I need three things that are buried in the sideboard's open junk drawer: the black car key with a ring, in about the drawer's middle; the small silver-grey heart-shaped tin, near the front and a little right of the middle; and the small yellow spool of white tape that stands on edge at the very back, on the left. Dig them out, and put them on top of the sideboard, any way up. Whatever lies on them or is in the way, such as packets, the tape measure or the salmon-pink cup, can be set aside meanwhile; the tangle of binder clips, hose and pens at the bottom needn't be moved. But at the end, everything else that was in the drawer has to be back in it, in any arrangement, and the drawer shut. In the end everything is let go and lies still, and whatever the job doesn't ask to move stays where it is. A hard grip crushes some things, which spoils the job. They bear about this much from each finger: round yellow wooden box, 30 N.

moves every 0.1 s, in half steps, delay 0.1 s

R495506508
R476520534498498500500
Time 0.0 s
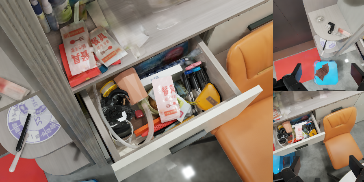C567 R579568281492588547599501514087 L396564253489586549598502518088

R448546568494498498500
R420576599490496499500
R398606619488496499500
R382636628486494499500
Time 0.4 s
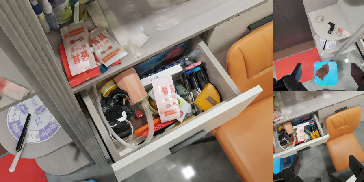C567 R569577294492590544599501516087 L396564253489586549598502518088

R372666625486494497500
R369690613486492497500
R374708597486494497500
R383716576484494495500
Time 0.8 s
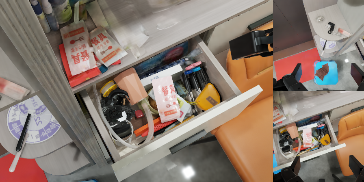C567 R547608316492593535598501520087 L396564253489586549598502518088

R397716553486494495500
R414700532488494495500
R433672514490496497500
R452634503492498497500
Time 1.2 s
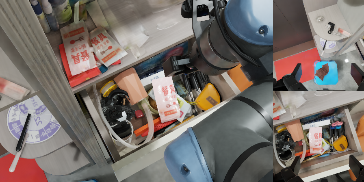C567 R529645325494596527597500523087 L396564253489586549598502518088

R472586500494498498500
R488538499
R496510500
R496498502
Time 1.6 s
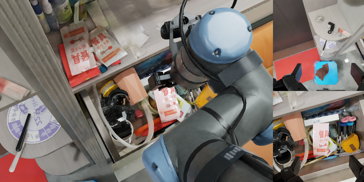C567 R524660325495597523597500524087 L396564253489586549598502518088

hold
hold
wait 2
R497518508
R490560529504502500500
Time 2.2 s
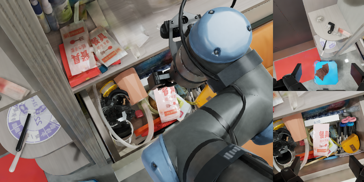C567 R524660325495597523597500524087 L396564253489586549598502518088

R483614551508502497500
R486650561510504497500
R491652551508502497500
R496612532
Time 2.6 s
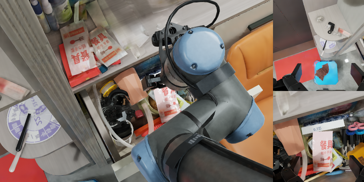C567 R521680334496596528597498523087 L396564253489586549598502518088

R501554514
R502512504
hold
hold
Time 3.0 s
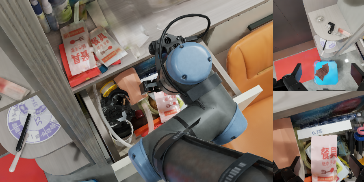C567 R520690337496596529597497523087 L396564253489586549598502518088

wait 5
R502512504502502498491
R502524506504502498491
R501534508504502498484
R497534508504502498493
R499534508502502498494
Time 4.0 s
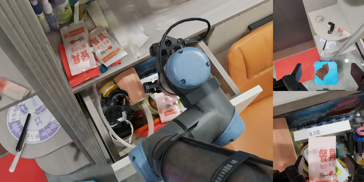C567 R521694338498595531598495521075 L396564253489586549598502518088

R497534508
R497530508
R499526508
R499520508
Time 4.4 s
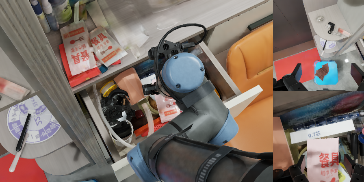C567 R521699339499595532598495521071 L396564253489586549598502518088

R498520506
R498514504
R498508502
R498502500500500500460
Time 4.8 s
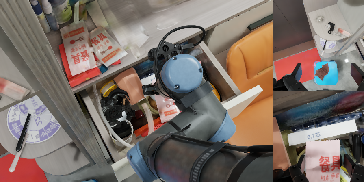C567 R521702340499595532598495521071 L396564253489586549598502518088

R498500500500500500460
R500502500498500500460
R500502500498500500460
R500492496498500500460
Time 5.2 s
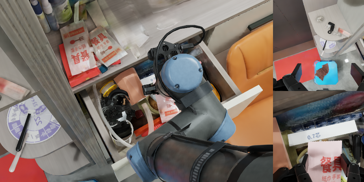C567 R521702340499595531598495521060 L396564253489586549598502518088

R500484494500500500460
R499474492498498500490
R497470492496496500490
R499468492492492501490
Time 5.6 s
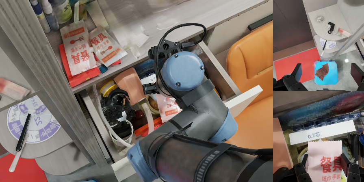C567 R521699339498595531598495521060 L396564253489586549598502518088

R502466494492492501490
R502466496492492501490
R498464498492494501490
R500466498492494501490
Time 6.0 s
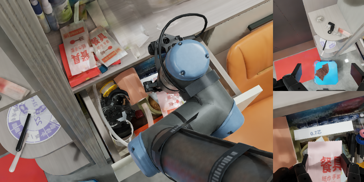C567 R521694338497597526596496526060 L396564253489586549598502518088

R500464498492492501490
R500476498494494500490
R500488500
hold
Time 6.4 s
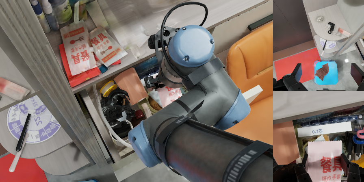C567 R521689338496598521595498530060 L396564253489586549598502518088

hold
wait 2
R458502473492494501490
R371506404474476502490
R301504337458462501490
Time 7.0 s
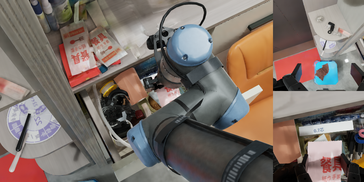C567 R517689334495598517595499532060 L396564253489586549598502518088

R321498340460466501490
R408496410478482499490
R474496474494496500490
hold
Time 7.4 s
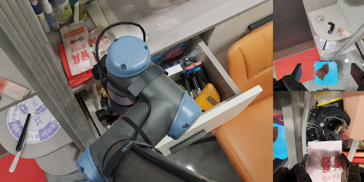C567 R491689312494600496588507548059 L396564253489586549598502518088

hold
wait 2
R500506500
R500512500
R500518500
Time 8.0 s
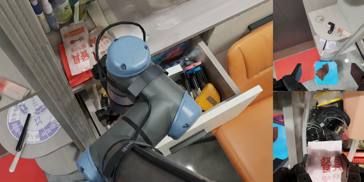C567 R491689312493600497588507548059 L396564253489586549598502518088

R500520500
R500516500
R500510500
R500504500500500498514
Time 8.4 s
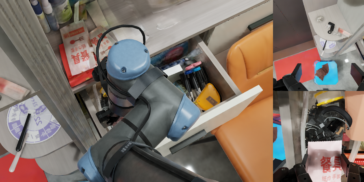C567 R491692312494600497588507547059 L396564253489586549598502518088

R500500500500500498511
R500500498500500500511
R500502498500500500508
R500490500
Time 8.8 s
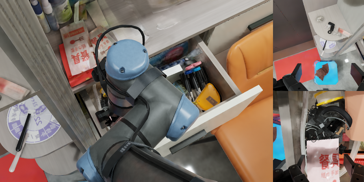C567 R491692312494600497588507547071 L396564253489586549598502518088

R502476502
R502466502
R504464504
R504466504
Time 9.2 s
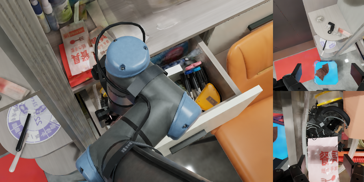C567 R491688312494600497588507548070 L396564253489586549598502518088

R504466504
R502478504
R502488504
R502496502
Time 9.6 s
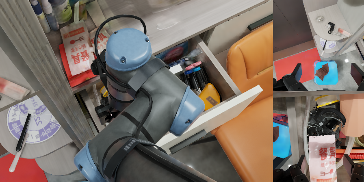C567 R492684312494600497588507548070 L396564253489586549598502518088

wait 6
R510504505502496500500
R535514520506490500500
R573528537512480501500
R607540549516472499500
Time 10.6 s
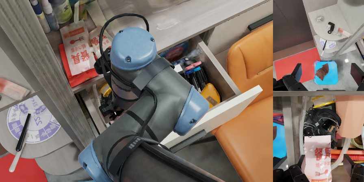C567 R496684315494600499586505551070 L396564253489586549598502518088

R630544550520466497500
R635542545522466493500
R631536535519468491500
R610530527515474491500
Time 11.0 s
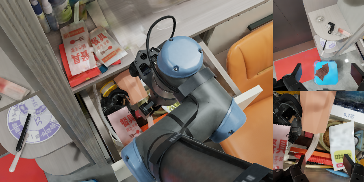C567 R518691323496599510574496568070 L396564253489586549598502518088

R573520515510482493500
R532510506504492498500
R508504499
hold
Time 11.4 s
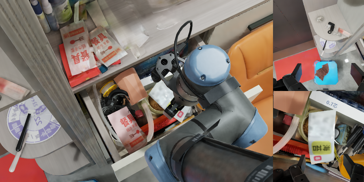C567 R530694326498599516566489574070 L396564253489586549598502518088

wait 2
R496514500500498500500
R494524502500494500500
R494532504500492500500
R492530507500492500500
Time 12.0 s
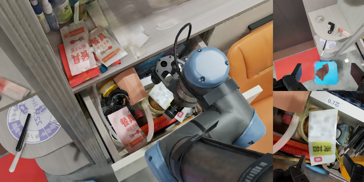C567 R530697326498599515565490576070 L396564253489586549598502518088

R494532506
R496532506
R496528506
R498524506
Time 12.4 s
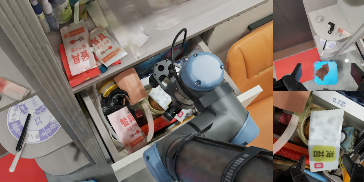C567 R529703327498599515563490577070 L396564253489586549598502518088

R498520506
R498518504
R498510504
R498504502
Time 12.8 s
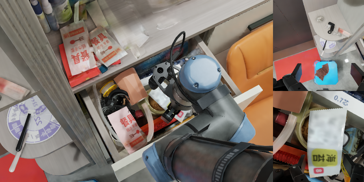C567 R529706328498599515563490577070 L396564253489586549598502518088

R498500502502500502460
R498498500500500502460
R500500500500500500460
R500500498500500500460
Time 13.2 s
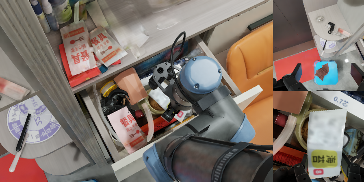C567 R529706328497599516563490577061 L396564253489586549598502518088

R500490500500500500460
R500482500500500500460
R500474498496504498490
R500470500494508496490
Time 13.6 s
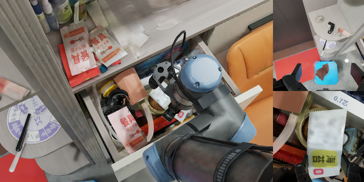C567 R529705327497599515563490577059 L396564253489586549598502518088

R500468498486512493490
R500466496481516491490
R498464496477518491490
R500464494479518491490
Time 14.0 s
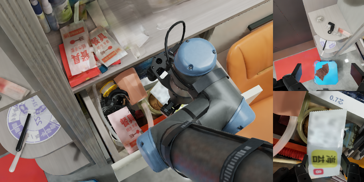C567 R530700326503600505568494573059 L396564253489586549598502518088

R499466492479516491490
R499468488481516491490
R497472484484514493490
R497474480486512495490
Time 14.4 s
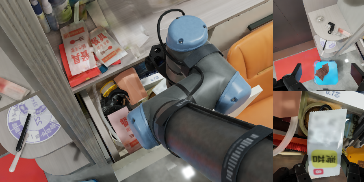C567 R530694324508599491575499566059 L396564253489586549598502518088

R497476478488510495490
R495474478488510495490
R494476476488510495490
R492476476488510495490
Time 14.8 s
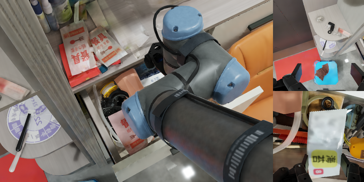C567 R530690320511598482580502560059 L396564253489586549598502518088

R493484486494508496490
R494492494
R496498500
hold
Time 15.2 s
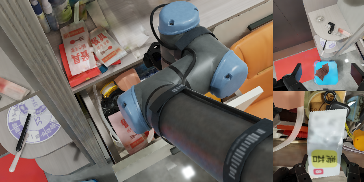C567 R529688318512597477582503557059 L396564253489586549598502518088

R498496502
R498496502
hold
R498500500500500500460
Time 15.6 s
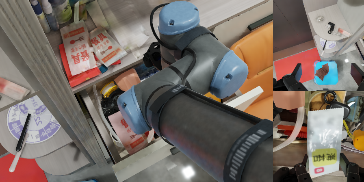C567 R529688318512597477582503557053 L396564253489586549598502518088

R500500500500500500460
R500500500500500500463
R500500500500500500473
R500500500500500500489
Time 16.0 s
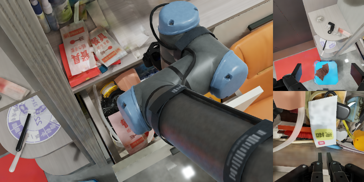C567 R529688318512597478582503557005 L396564253489586549598502518088

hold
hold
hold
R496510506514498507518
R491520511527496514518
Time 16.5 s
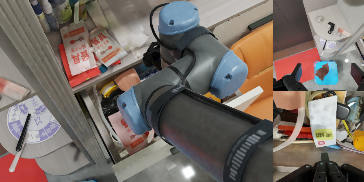C567 R529688318512597478582503557000 L396564253489586549598502518088

R489526515537494520537
R487526515535494520524
R489526515538494522538
R487526515538494522525
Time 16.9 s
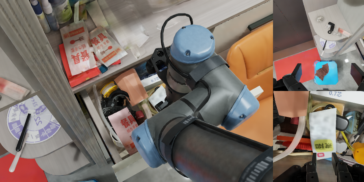C567 R527692321500600500580500560034 L396564253489586549598502518088

R491530513533494518533
R491530511529494514521
R495532508517496509514
R494532506506498504500
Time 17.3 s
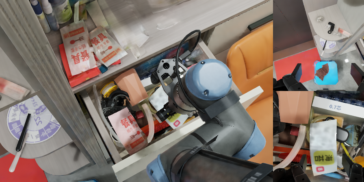C567 R525697323489597520578496562068 L396564253489586549598502518088

R496532506
R497532508
R498528506
R498524506
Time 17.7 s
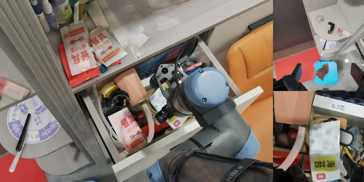C567 R524703324488597521578496562070 L396564253489586549598502518088

R498520506
R498520506
R500514504
R500506502
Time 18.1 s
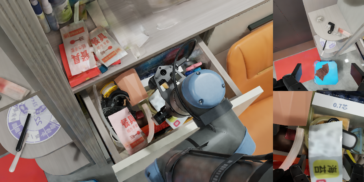C567 R523706325488597521578496562070 L396564253489586549598502518088

R500500500500500500460
R500500500500500500460
R502500500500500500460
R502500500500500500460
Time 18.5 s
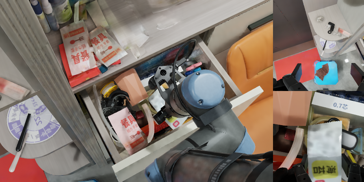C567 R523706325488597521578496562061 L396564253489586549598502518088

R502500500500500500460
R502500500500500500460
R502492502496502498490
R502484506492504497490
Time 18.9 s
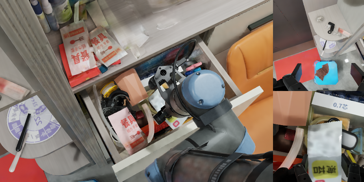C567 R523706325488597521578496562061 L396564253489586549598502518088

R501478508488506495490
R499476508488506495490
R500474504484508493490
R500470504479510491490
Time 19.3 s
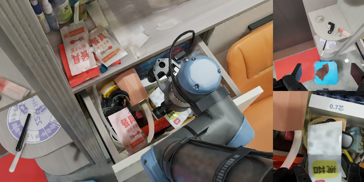C567 R524703326492599514580498560060 L396564253489586549598502518088

R500468502475510492490
R498468502475510492490
R500470498477510491490
R502470496482510493490
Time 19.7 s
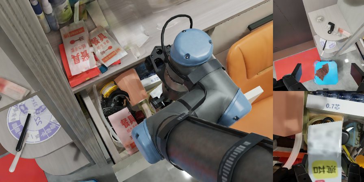C567 R524698326498600500584502555060 L396564253489586549598502518088

R503470492486508493490
R503468492486506495490
R501470490486506495490
R499470490486506495490
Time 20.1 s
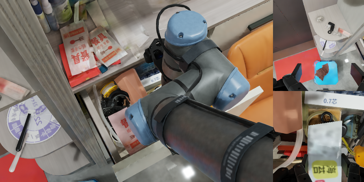C567 R525693325502599490586503551060 L396564253489586549598502518088

R502480494492504497490
R500490500
hold
hold
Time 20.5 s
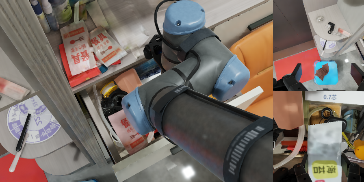C567 R525690323504599484587504549060 L396564253489586549598502518088

hold
R493502492496502498490
R489504483494502498490
R486506473492504497490
R486508471492504497490
R484508473492504497490
R482510475494502496490
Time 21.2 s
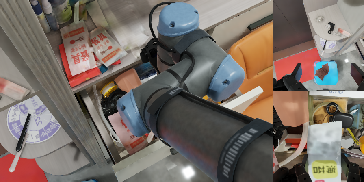C567 R523690320505598480589505546060 L396564253489586549598502518088

R477508480
R477508480
R477508482
R475508484
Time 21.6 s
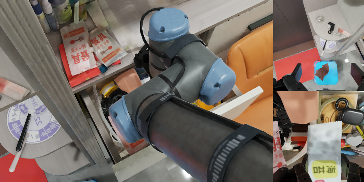C567 R519691316506597478589505546060 L396564253489586549598502518088

R475510484
R477510483
R481512487
R483512489
